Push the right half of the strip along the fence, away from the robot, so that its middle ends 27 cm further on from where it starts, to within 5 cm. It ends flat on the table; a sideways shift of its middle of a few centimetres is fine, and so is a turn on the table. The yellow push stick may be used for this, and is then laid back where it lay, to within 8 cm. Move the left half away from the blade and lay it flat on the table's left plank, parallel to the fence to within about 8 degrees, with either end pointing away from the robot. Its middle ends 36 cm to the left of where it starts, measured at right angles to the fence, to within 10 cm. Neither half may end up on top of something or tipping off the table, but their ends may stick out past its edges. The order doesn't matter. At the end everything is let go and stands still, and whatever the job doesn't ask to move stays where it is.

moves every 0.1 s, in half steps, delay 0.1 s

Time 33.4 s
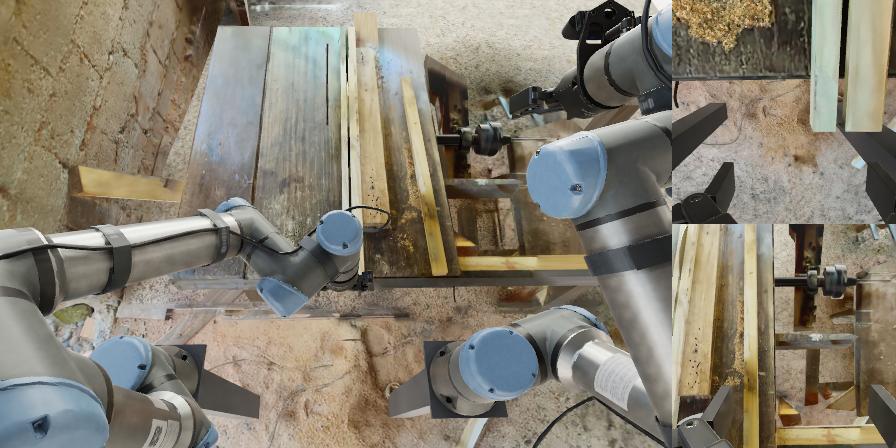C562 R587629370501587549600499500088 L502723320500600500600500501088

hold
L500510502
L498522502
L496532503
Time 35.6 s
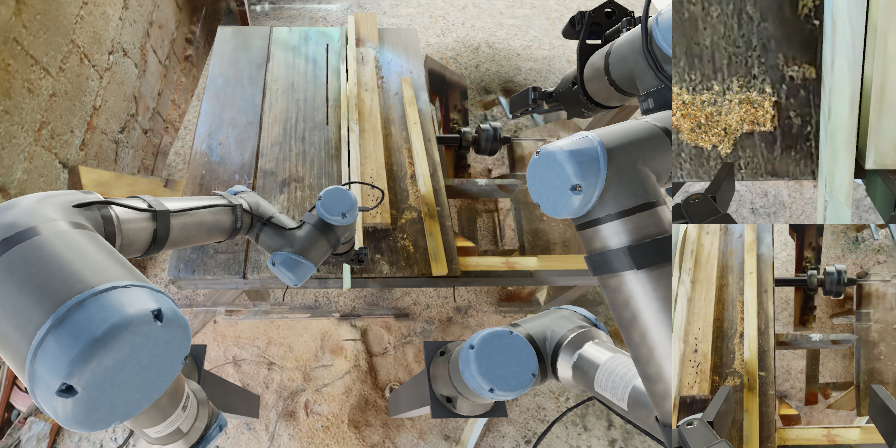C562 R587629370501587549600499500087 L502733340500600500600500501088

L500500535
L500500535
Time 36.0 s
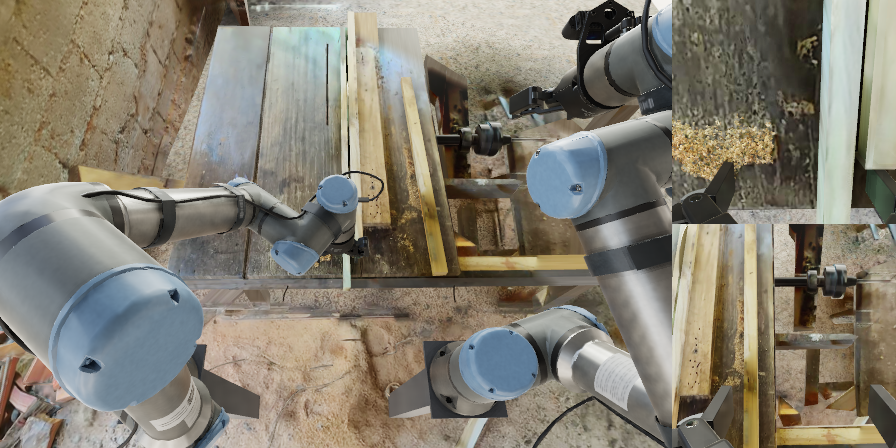C562 R587629370501587549600499500087 L502733346500600500600500501088

L498500533
L500500533
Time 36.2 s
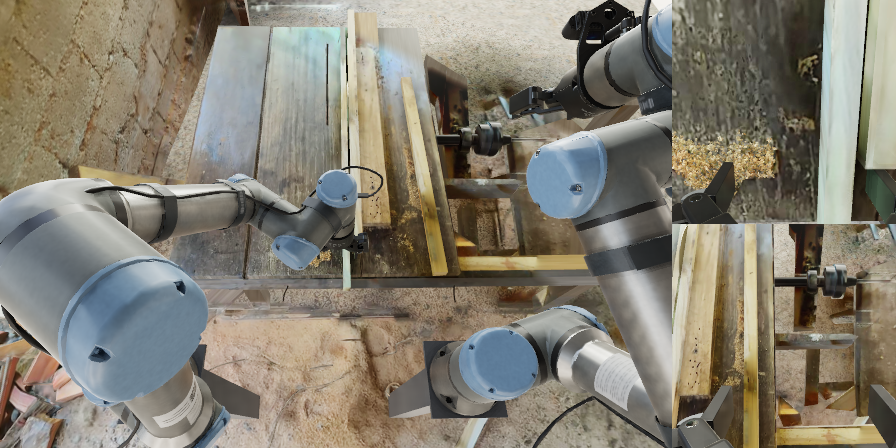C562 R587629370501587549600499500087 L502733348500600500600500501088

L500498535
L500500535
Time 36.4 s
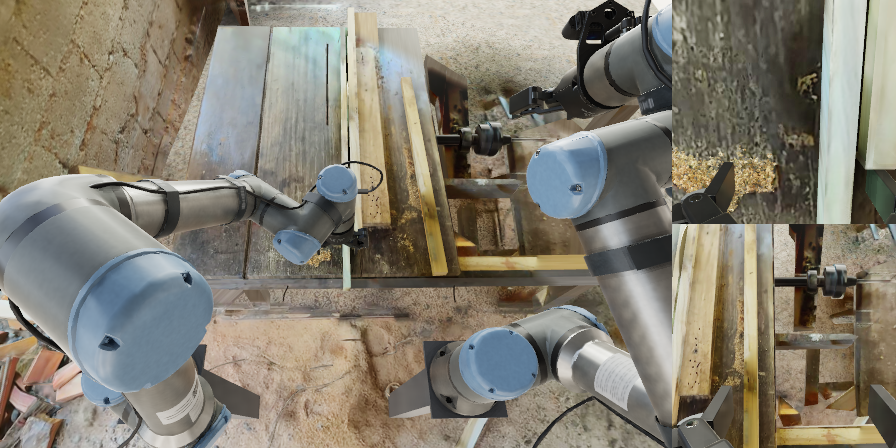C562 R587629370501587549600499500087 L502733351500600500600500501088

L498500535
L498500533
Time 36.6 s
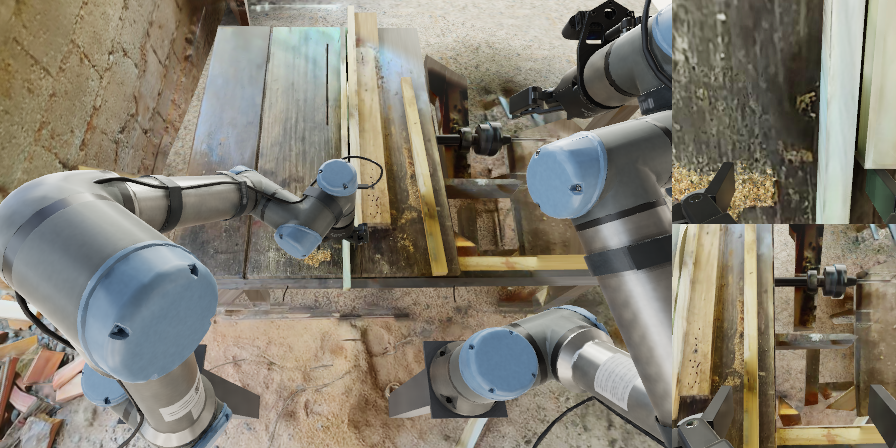C562 R587629370501587549600499500087 L502733354500600500600500501088

L498500533
L500500533
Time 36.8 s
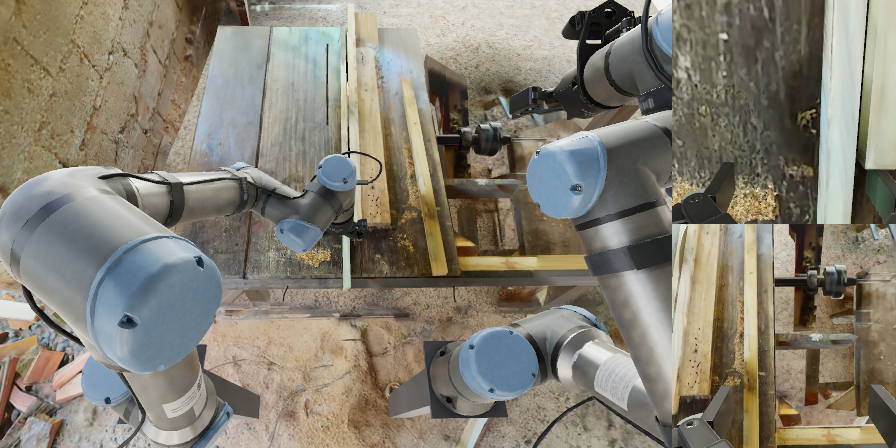C562 R587629370501587549600499500087 L502733357500600500600500501088

L500500533
L500498533
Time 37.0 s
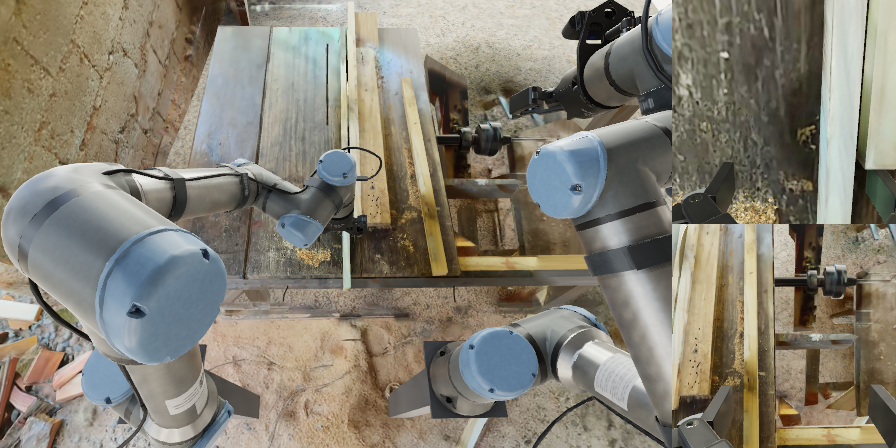C562 R587629370501587549600499500087 L502733360500600500600500501088

L498500535
L498500535
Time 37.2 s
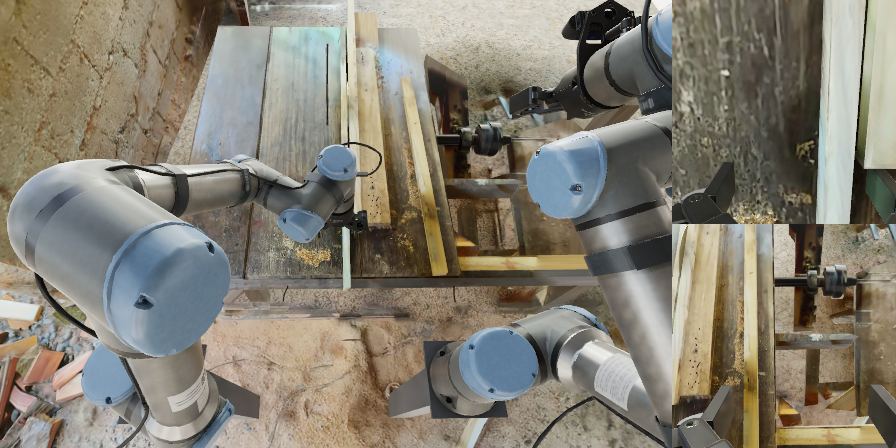C562 R587629370501587549600499500087 L502733363500600500600500501088

L498500535
L500500533
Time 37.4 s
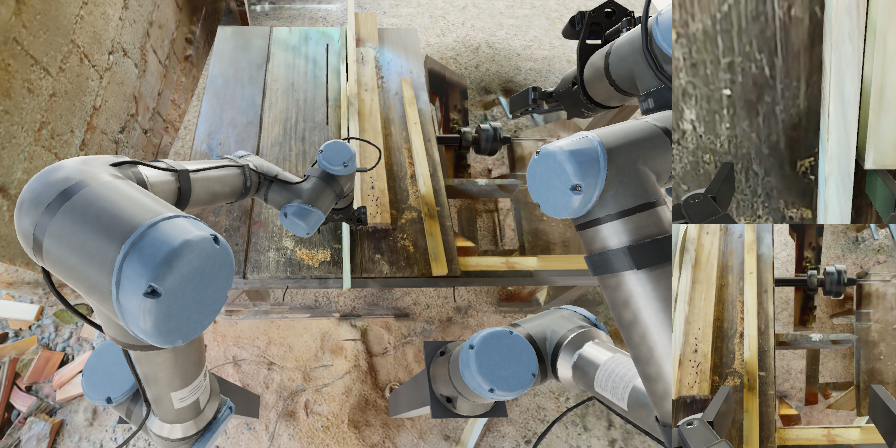C562 R587629370501587549600499500087 L502733366500600500600500501088

L498500533
L498500533
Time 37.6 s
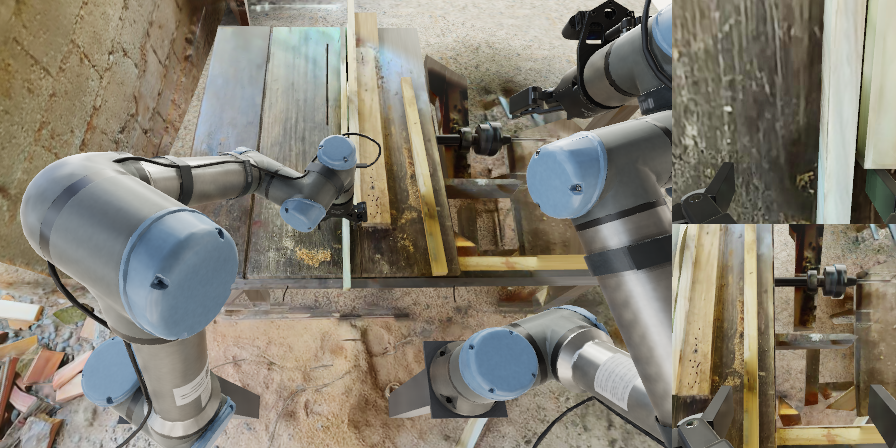C562 R587629370501587549600499500087 L502733369500600500600500501088

L498500533
L500500533
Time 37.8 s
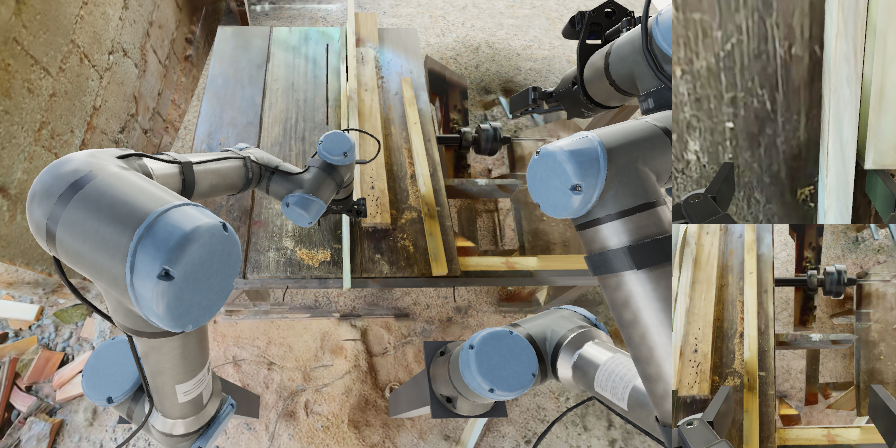C562 R587629370501587549600499500087 L501733372500600500600500501088

L500500533
L498500535
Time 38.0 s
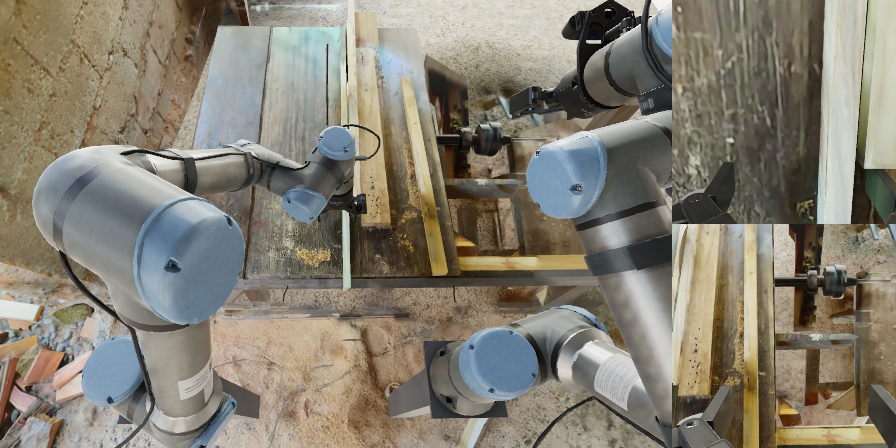C562 R587629370501587549600499500087 L501733375500600500600500501088

L498500535
L498500535
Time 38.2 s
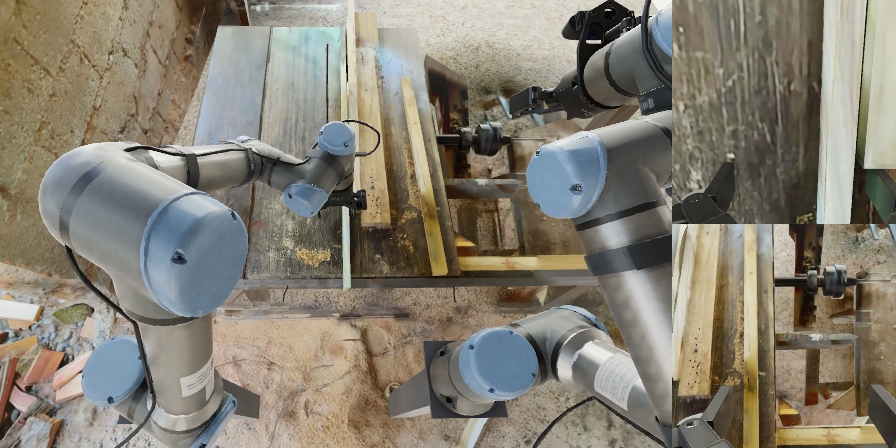C562 R587629370501587549600499500087 L501733378500600500600500501088

L500500533
L498500533
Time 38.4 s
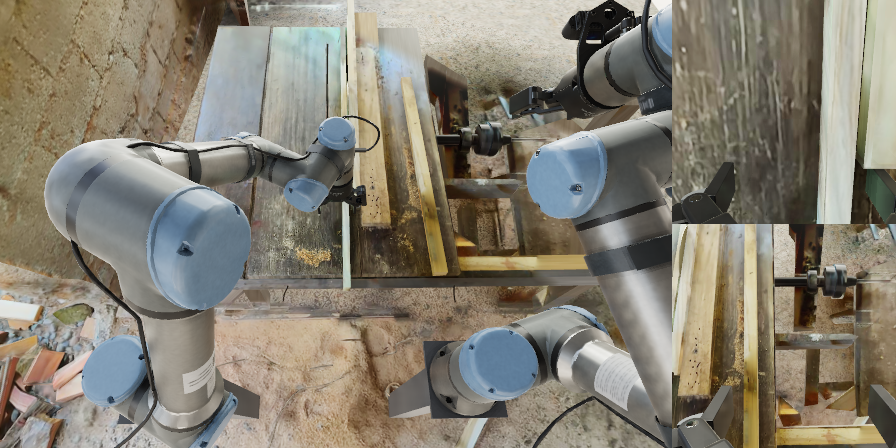C562 R587629370501587549600499500087 L501733381500600500600500501088

L498500533
L498500533
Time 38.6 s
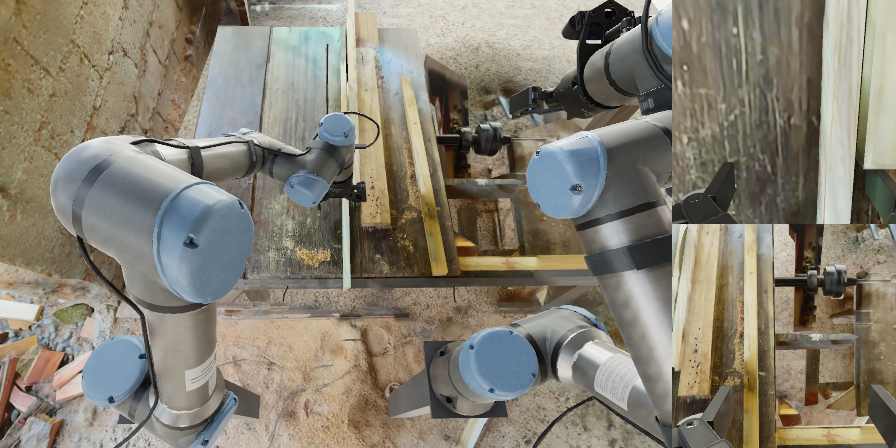C562 R587629370501587549600499500087 L501733384500600500600500501088

L500500533
L500500522
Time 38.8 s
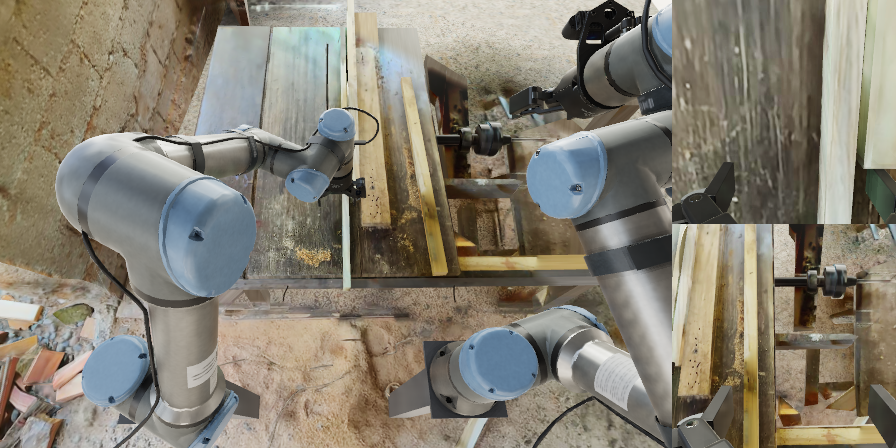C562 R587629370501587549600499500087 L501733387500600500600500501088

L499500518
L499500516
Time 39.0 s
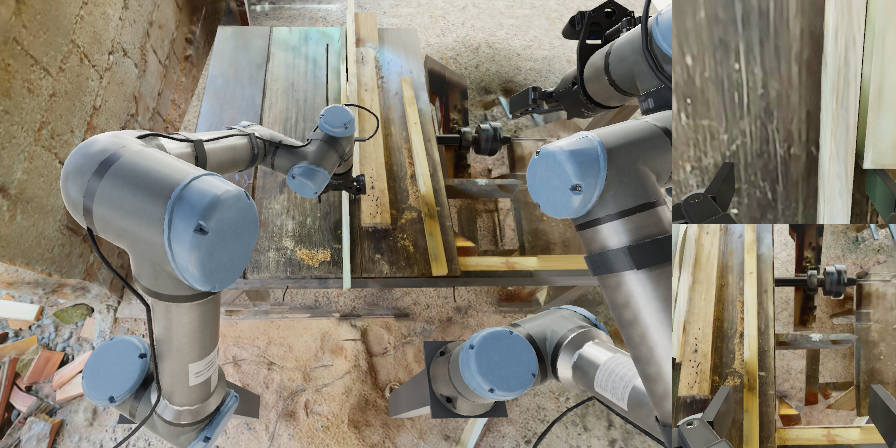C562 R587629370501587549600499500087 L501733389500600500600500501088

L496498513500500502460
L494496501500500502460
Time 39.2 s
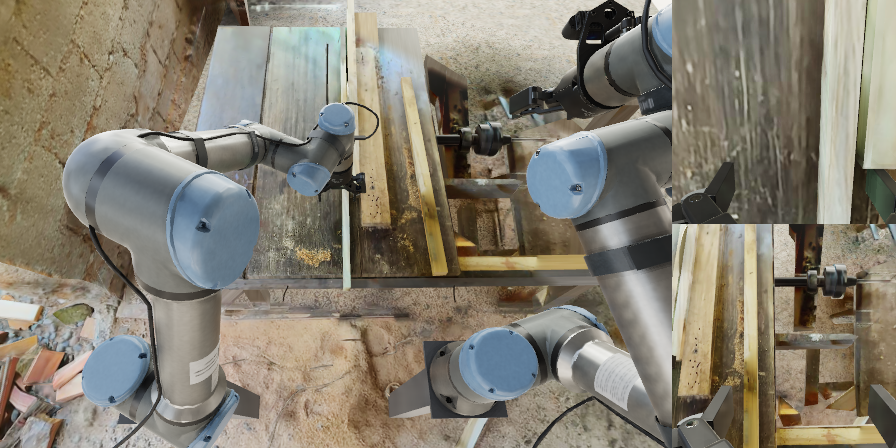C562 R587629370501587549600499500087 L501733390500600500600500501087

L495496495500500500460
L497494494500500500468
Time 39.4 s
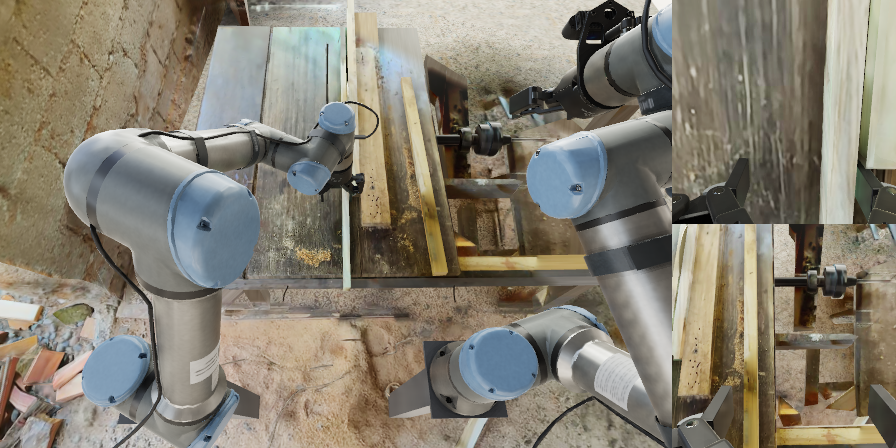C562 R587629370501587549600499500087 L501733390500600500600500501063

L498496498500500500483
L494496499500500500492
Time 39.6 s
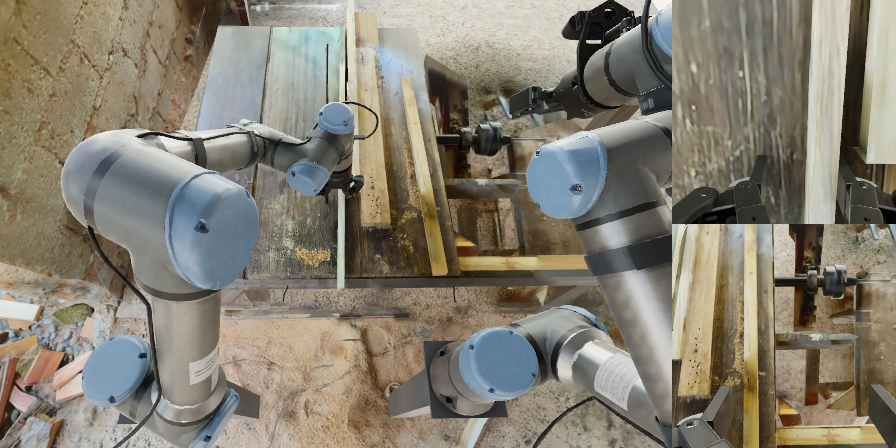C562 R587629370501587549600499500087 L501732390500600500600500501043

L496482525
L497466549
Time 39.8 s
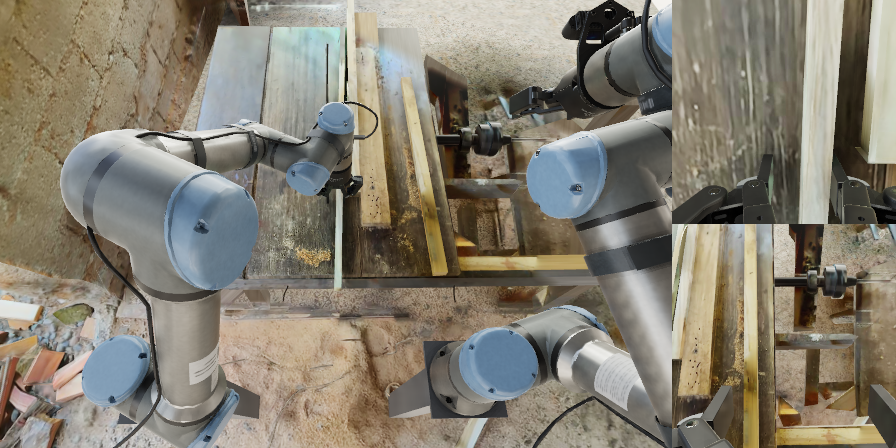C562 R587629370501587549600499500087 L500732390500600500600500501038

L498470547
L497488519
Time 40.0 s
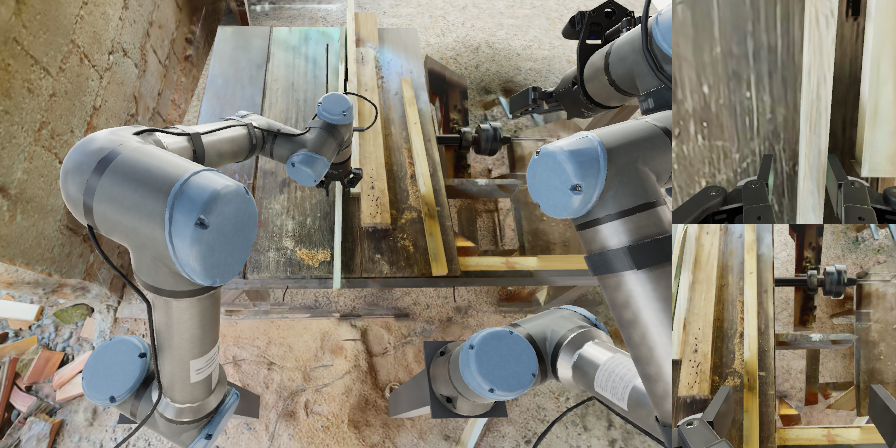C562 R587629370501587549600499500087 L500729395500600500600500501038

hold
hold
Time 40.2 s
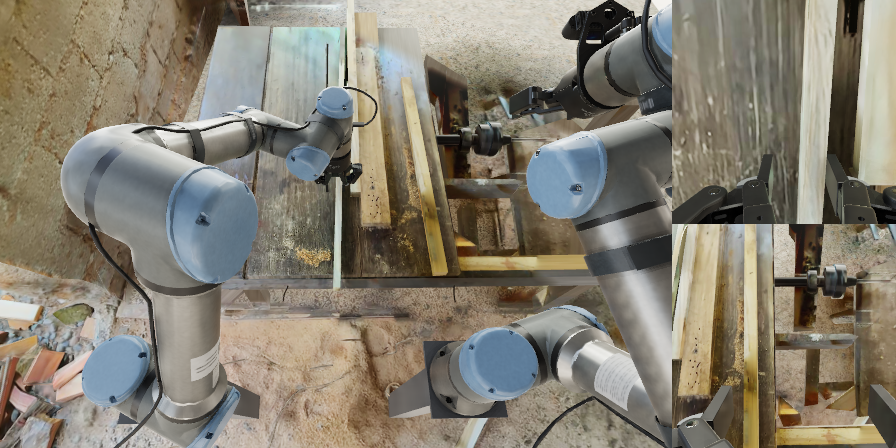C562 R587629370501587549600499500087 L500728396500600500600500501038

L500504510
L500506522
L502508532
L500506533
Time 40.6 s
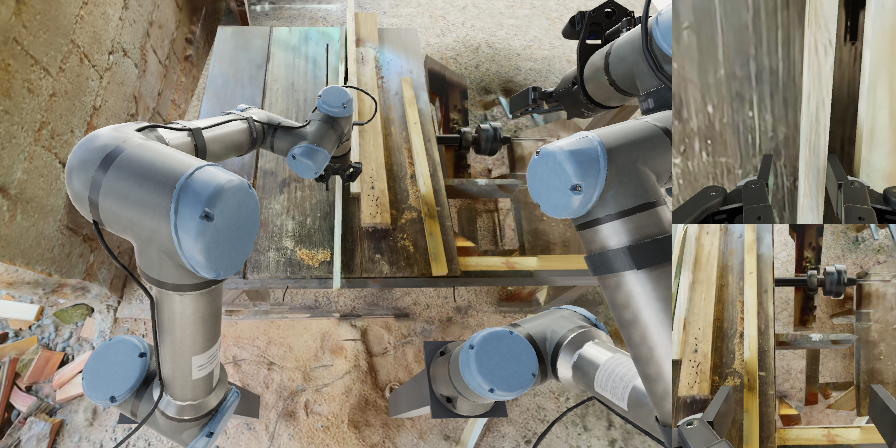C562 R587629370501587549600499500087 L500729398500600500600500501038

L500506533
L500506533500502500500
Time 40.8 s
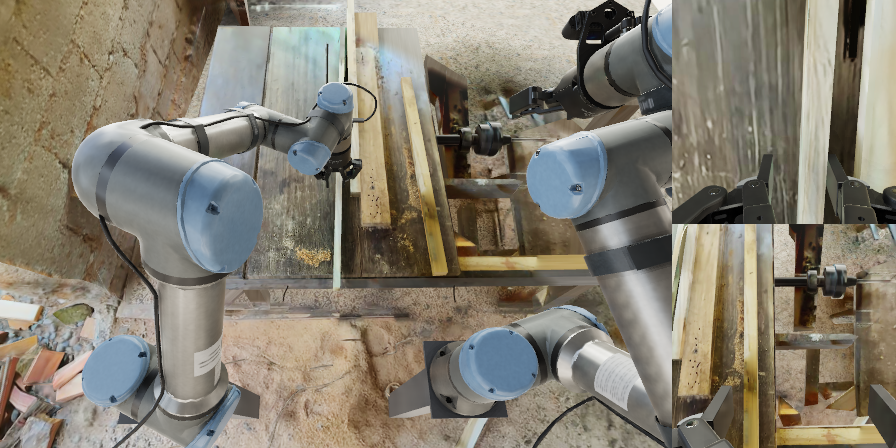C562 R587629370501587549600499500087 L500729401500600500600500501038

L502508532
L502508532
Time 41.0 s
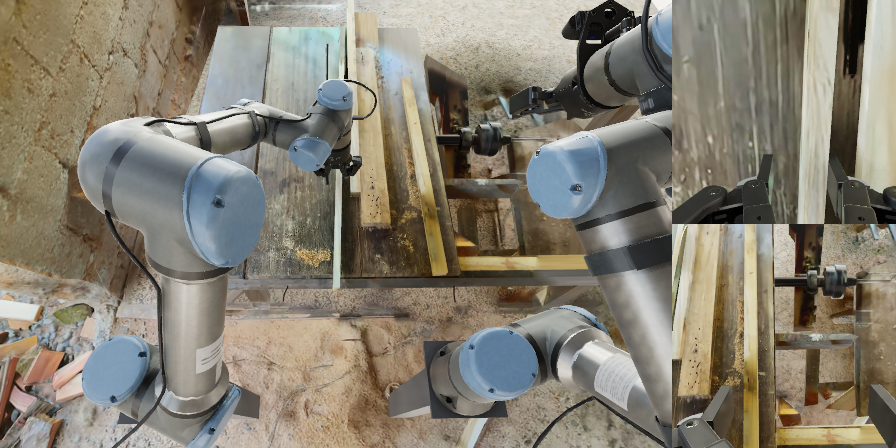C562 R587629370501587549600499500087 L500730404500600500600500500038

L502508532
L500508535
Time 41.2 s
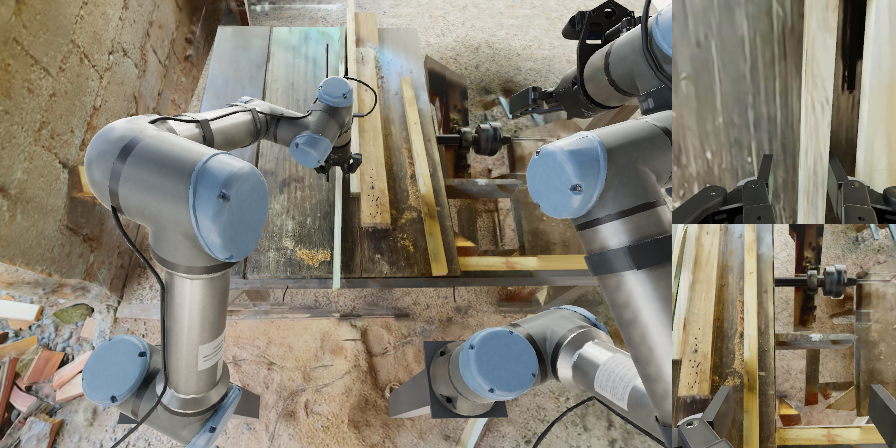C562 R587629370501587549600499500087 L501730407500600500600500500038

L500508533
L500506535500502500500
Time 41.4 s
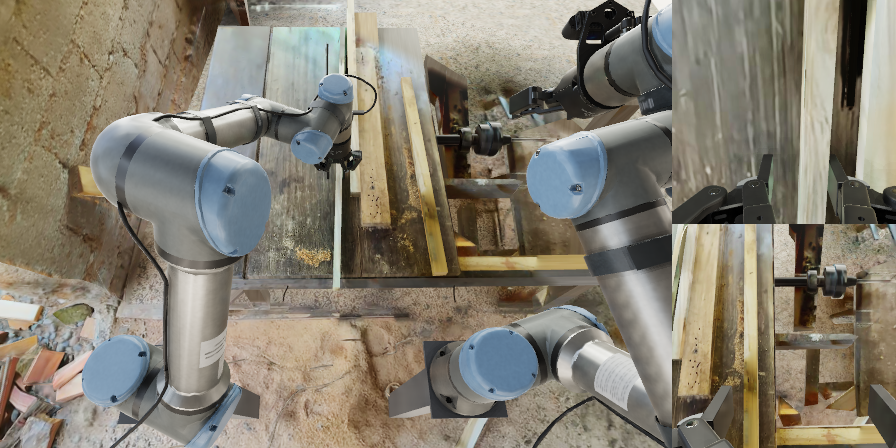C562 R587629370501587549600499500087 L501731410500600500600500500038

L502504532
L502504534
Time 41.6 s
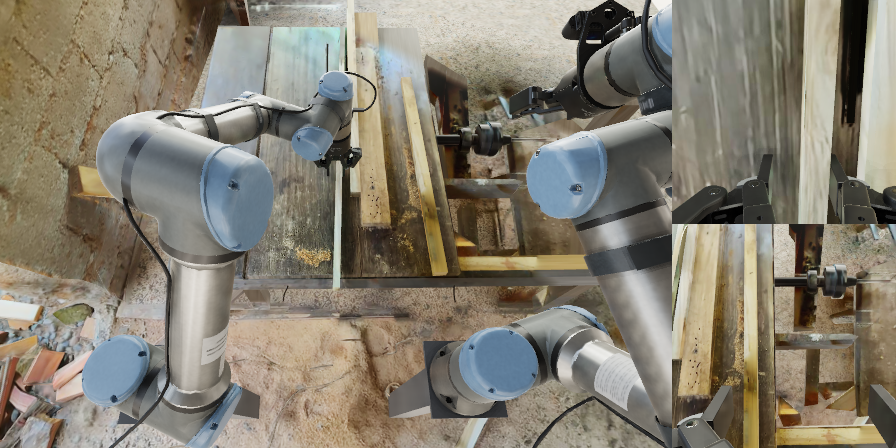C562 R587629370501587549600499500087 L501732413500600500600500499038

L500502520
L499500516
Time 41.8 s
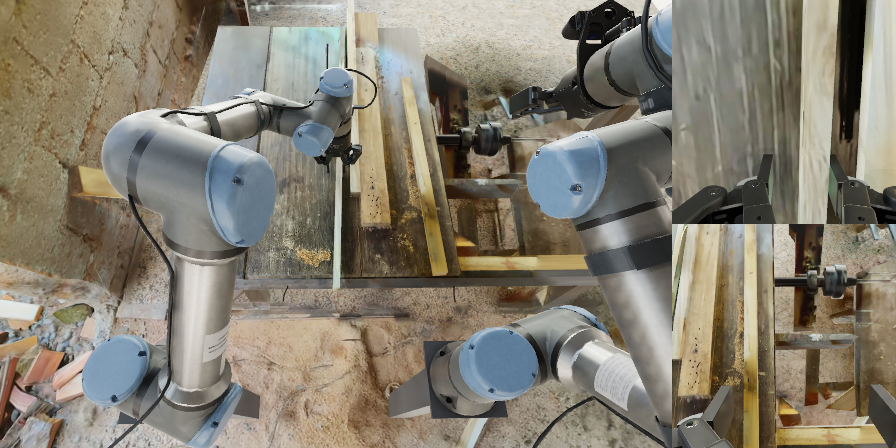C562 R587629370501587549600499500087 L501732416500600500600500499038

L500500512
L500498512500502500462
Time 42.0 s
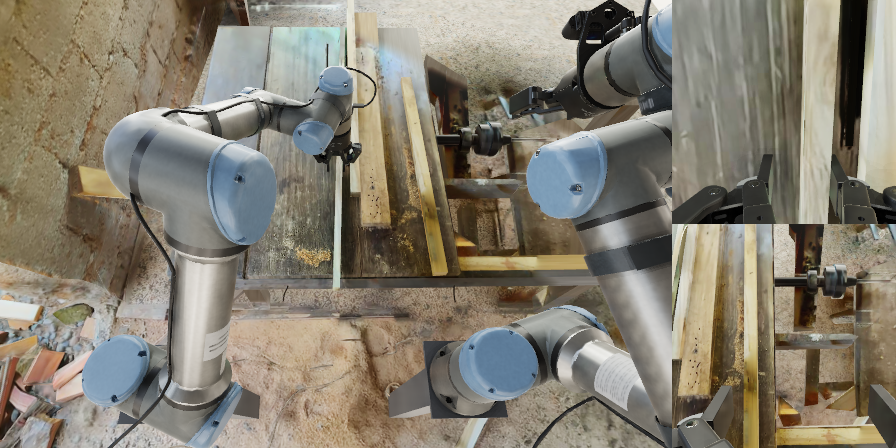C562 R587629370501587549600499500087 L501732417500600500600500499038

L501498506500502500462
L500496502500500500464
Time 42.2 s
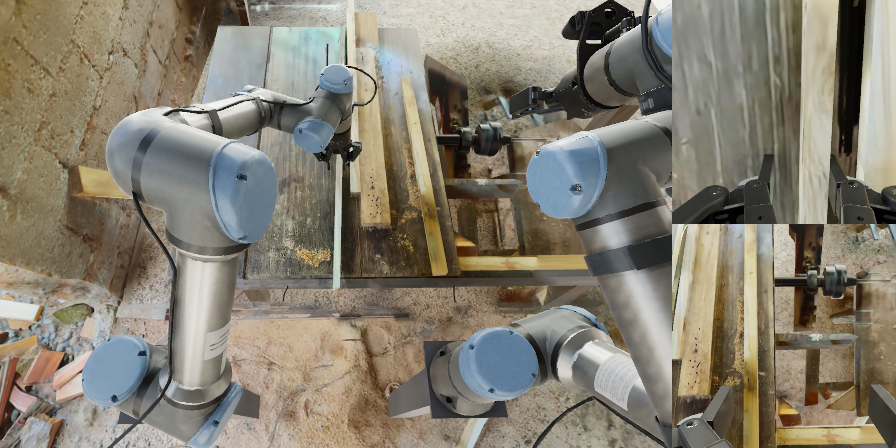C562 R587629370501587549600499500087 L501732418500600500600500498029

L500494502500500500480
L500488502500500500482
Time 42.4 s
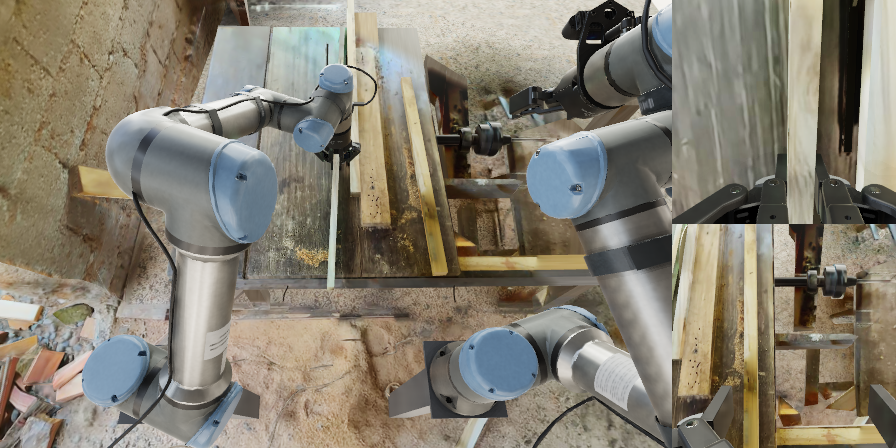C562 R587629370501587549600499500087 L501732418500600500600500498018

L500482502500500500482
L492466501500500500482
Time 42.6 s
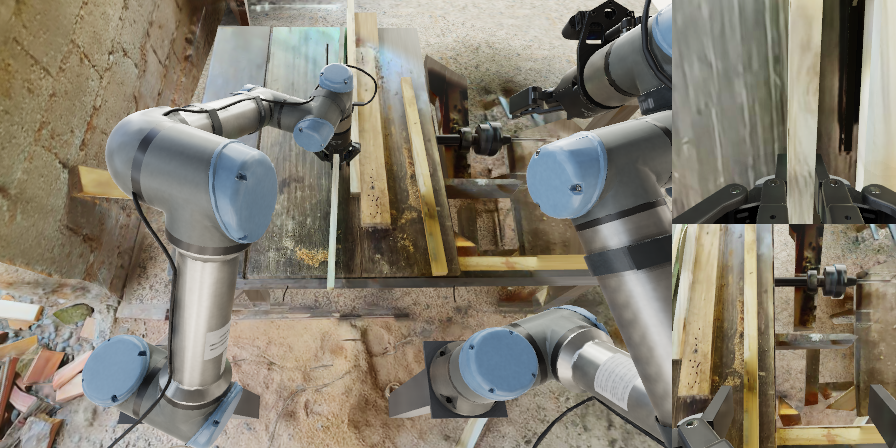C562 R587629370501587549600499500087 L501731417500600499600500498018

L486454503
L478450502
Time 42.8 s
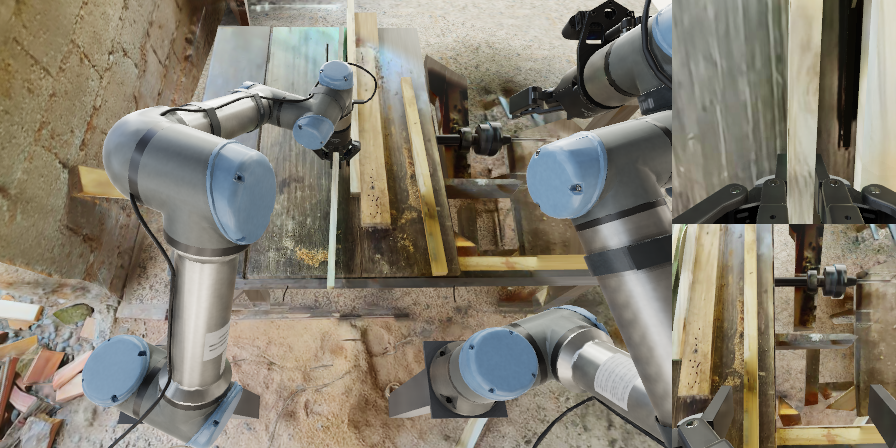C562 R587629370501587549600499500087 L500729417500600499600500498018

L474456503
L480472502
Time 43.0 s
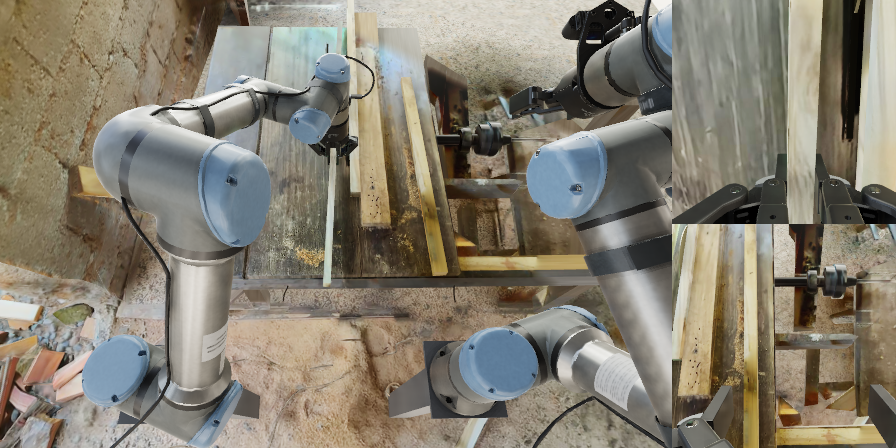C562 R587629370501587549600499500087 L498725418500600499600500498018

L490488500
hold
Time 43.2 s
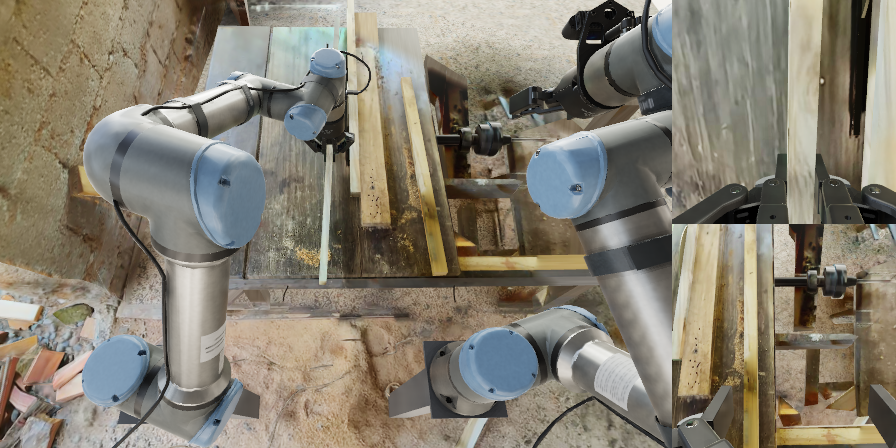C562 R587629370501587549600499500087 L496722418500600499600500498018

hold
L477498506
L417496521
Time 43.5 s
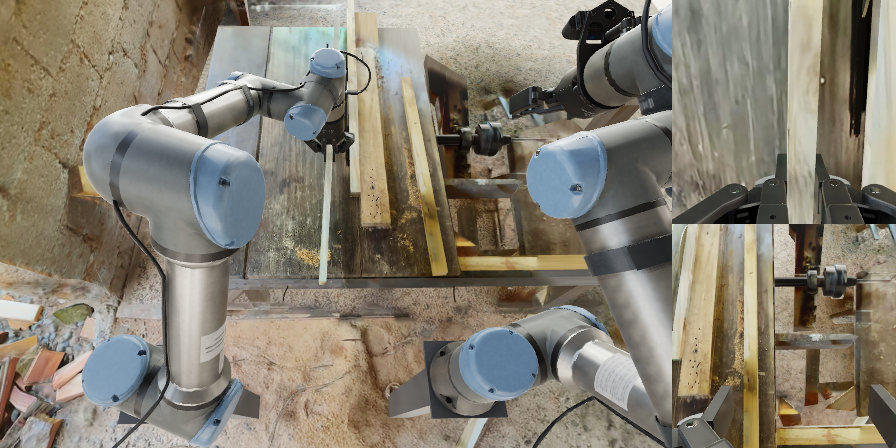C562 R587629370501587549600499500087 L496722418500600499600500498018

L332496535502498500490
L260496534
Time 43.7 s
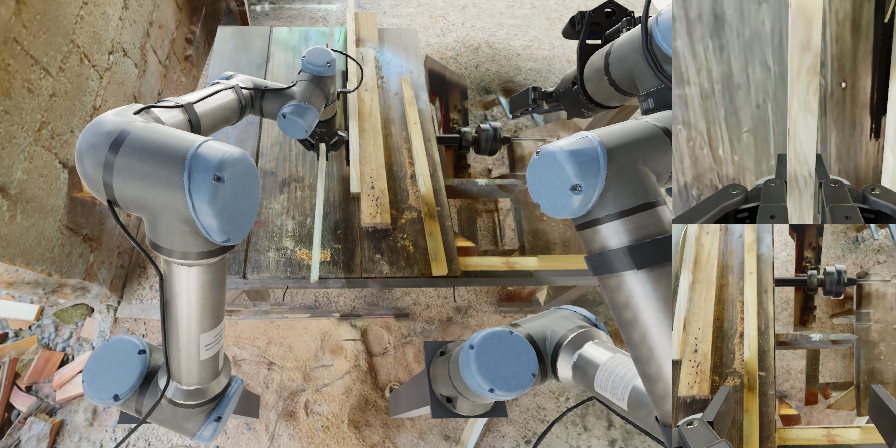C562 R587629370501587549600499500087 L487722420500600499600500498018

L218498517500496500490
L216500493
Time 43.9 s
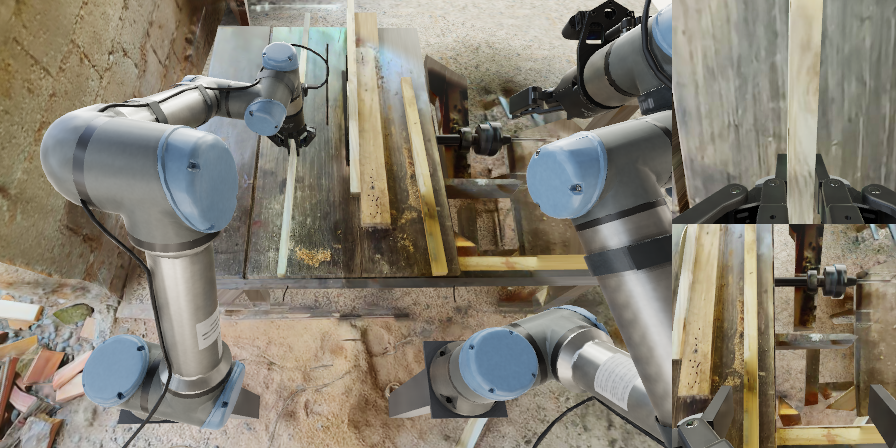C562 R587629370501587549600499500087 L465722422500600500600500499018

L241502472
L293502461
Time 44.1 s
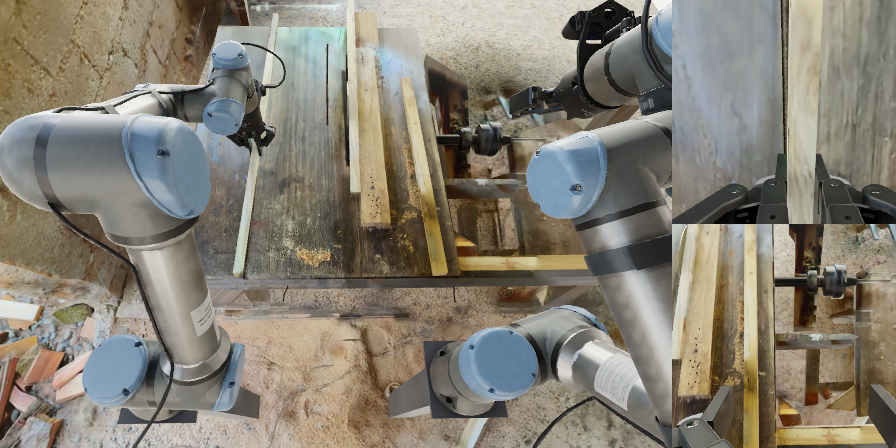C562 R587629370501587549600499500087 L439722421500600499600500500018

L368500469502498500490
L442500484
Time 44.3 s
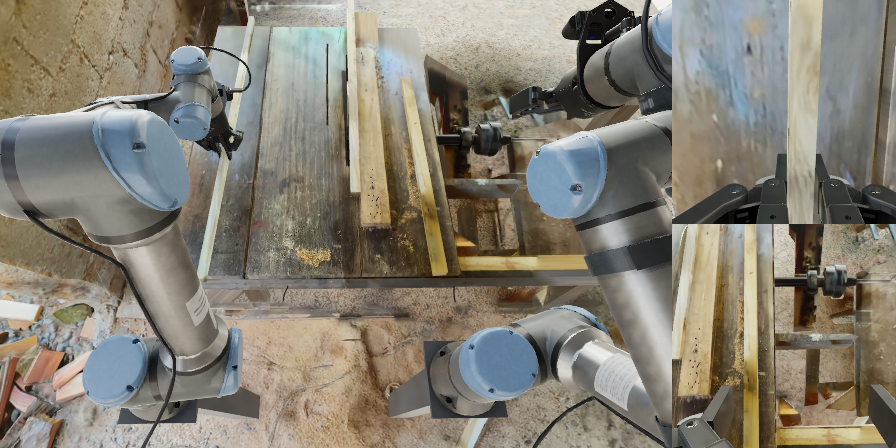C562 R587629370501587549600499500087 L421722418500600499600500500018

L487500498
hold
